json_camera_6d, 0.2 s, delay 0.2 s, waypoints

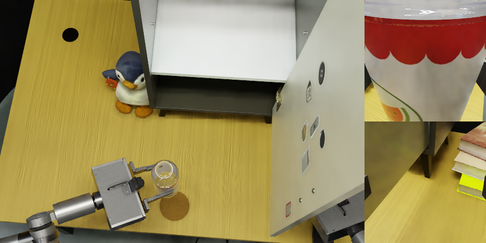R 352 142 1161, -31 -67 68, 94 -31 12, 80. L -48 142 1122, 91 -26 31, 36 87 -32, 64. Camera 1374, 0 -35 -94
{"right": {"position": [0.352, 0.142, 1.161], "rotation": [-0.126, -0.678, -0.724, 0.944, -0.307, 0.123], "gripper": 0.080}, "left": {"position": [-0.048, 0.142, 1.122], "rotation": [0.189, -0.408, -0.893, 0.363, 0.874, -0.322], "gripper": 0.064}}

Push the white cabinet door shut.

{"right": {"position": [0.331, 0.143, 1.169], "rotation": [-0.210, -0.660, -0.721, 0.875, -0.457, 0.163], "gripper": 0.080}, "left": {"position": [-0.065, 0.213, 1.206], "rotation": [0.216, -0.390, -0.895, 0.265, 0.906, -0.330], "gripper": 0.061}}
